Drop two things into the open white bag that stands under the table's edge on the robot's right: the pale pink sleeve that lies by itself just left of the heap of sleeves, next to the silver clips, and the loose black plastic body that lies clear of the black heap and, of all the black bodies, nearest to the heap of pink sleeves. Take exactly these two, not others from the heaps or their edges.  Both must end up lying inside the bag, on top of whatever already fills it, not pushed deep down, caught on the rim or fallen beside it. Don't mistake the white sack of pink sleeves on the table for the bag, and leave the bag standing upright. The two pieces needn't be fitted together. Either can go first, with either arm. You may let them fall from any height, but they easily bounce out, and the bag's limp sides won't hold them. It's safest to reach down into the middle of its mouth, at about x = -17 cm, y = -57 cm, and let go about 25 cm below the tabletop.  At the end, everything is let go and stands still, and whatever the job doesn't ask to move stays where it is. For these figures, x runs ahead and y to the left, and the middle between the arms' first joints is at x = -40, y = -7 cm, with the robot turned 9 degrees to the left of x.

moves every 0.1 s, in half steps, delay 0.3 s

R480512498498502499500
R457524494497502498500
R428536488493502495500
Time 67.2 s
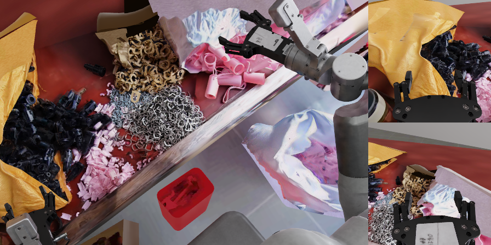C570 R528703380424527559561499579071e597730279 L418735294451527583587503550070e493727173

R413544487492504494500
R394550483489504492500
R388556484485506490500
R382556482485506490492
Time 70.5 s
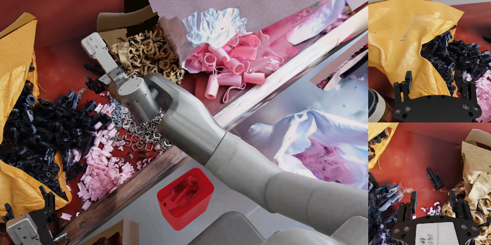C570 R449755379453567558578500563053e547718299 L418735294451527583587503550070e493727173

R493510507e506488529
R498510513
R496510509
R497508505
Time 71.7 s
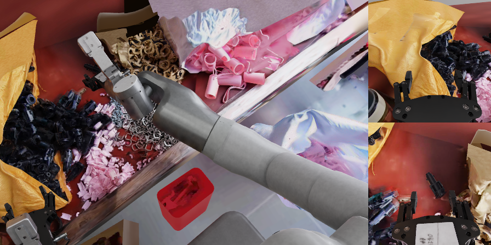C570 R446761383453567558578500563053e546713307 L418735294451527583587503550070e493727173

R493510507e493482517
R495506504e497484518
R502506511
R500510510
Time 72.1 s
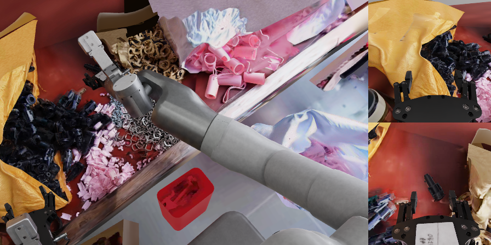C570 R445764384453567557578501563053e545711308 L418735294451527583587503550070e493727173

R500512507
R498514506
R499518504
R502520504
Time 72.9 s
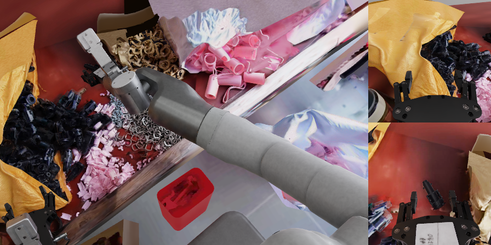C570 R442766388451565558578502563053e543707311 L418735294451527583587503550070e493727173

R500504497
R500504497
R500502497
R495506494502494494500
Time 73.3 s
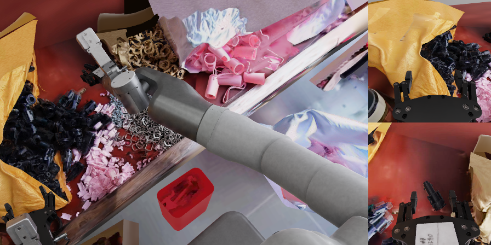C570 R443766388452565558578501563053e542706312 L418735294451527583587503550070e493727173

R493508490505490489500
R491510489506488485500
R491504491505490489500
R493504495507490490500
R498512496505488489500
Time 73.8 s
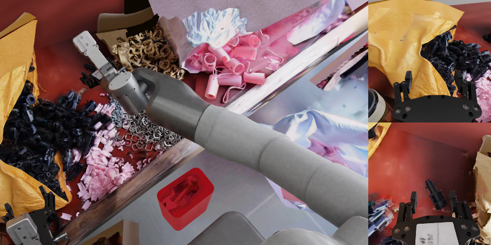C570 R442768387453567557574495567053e541705312 L418735294451527583587503550070e493727173

R501514496507488487500
R501512498507488487500
R498512496504492491500
R495506494497502500494
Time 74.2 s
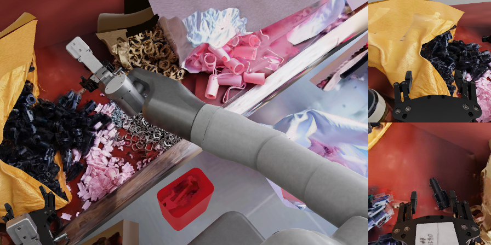C570 R441769386453568557569487571053e539703312 L418735294451527583587503550070e493727173

R490502490493510507494e490492497
R486498492492512511500
R488496496497508508500
R490498493493512510492
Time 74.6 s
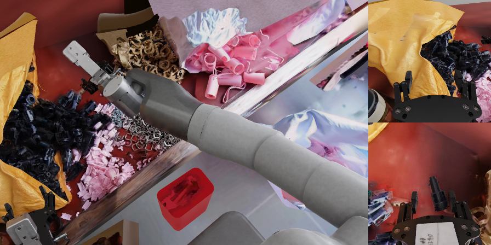C570 R440771385454569556567486573050e537701312 L418735294451527583587503550070e493727173

R489498492490516515492
R487498491491516516495
R495502494494508508500
R499504494
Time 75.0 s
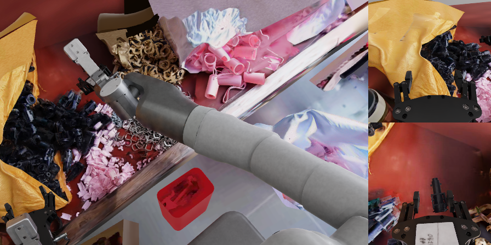C570 R438770384453567557575496566042e535700311 L418735294451527583587503550070e493727173

hold
hold
R507506500
R510508503
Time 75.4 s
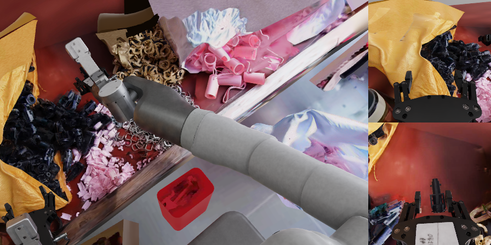C570 R437770383453567557578500563041e534701310 L418735294451527583587503550070e493727173

R515510506501502498500
R510506503
R507508500
R508512503
R507510505
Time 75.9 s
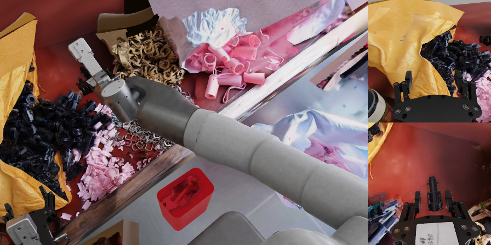C570 R438771384453567558578500563041e536702310 L418735294451527583587503550070e493727173

R503506502500500500460
R500500500502498501460
R500500500502500501473
R502502501501500498475
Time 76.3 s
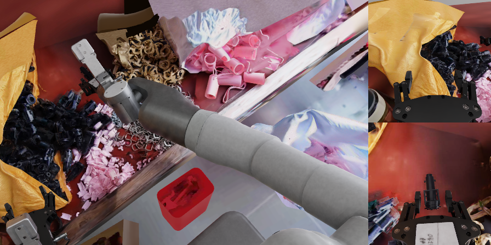C570 R440773384454567558578500562027e536702310 L418735294451527583587503550070e493727173

R502500501501500498475
R500500500500500500475
hold
hold
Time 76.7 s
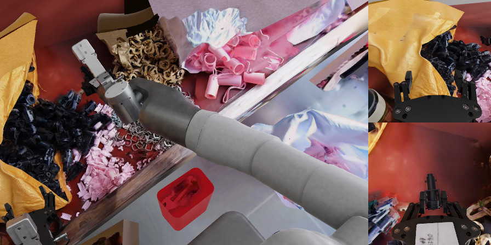C570 R440773384453567558578500563026e537703310 L418735294451527583587503550070e493727173

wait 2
R502492497
R503484492
R508470489
R514460483
R524448477500498500490
R533440472
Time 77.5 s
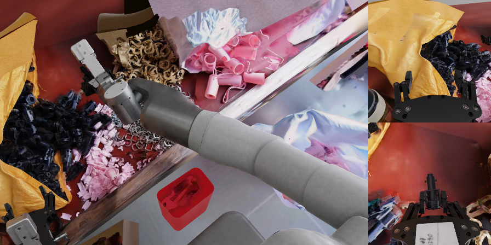C570 R441769383454567558578500563026e541706311 L418735294451527583587503550070e493727173

R549434469499484492490
R563434464496472482490e580506540
R583434473497466476490e583490552
R590436474497460473490
